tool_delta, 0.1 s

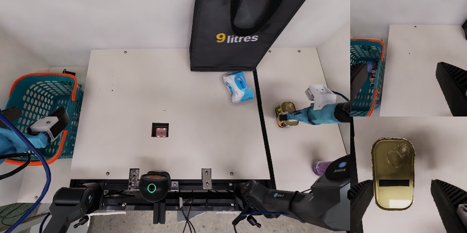R 457 627 184, -2 97 22, 100 1 4, 81. L -316 357 118, 2 63 78, 100 -2 -1, 95. Camera 827, -1 96 29, 100 1 0

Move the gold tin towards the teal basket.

R504499519500502502499
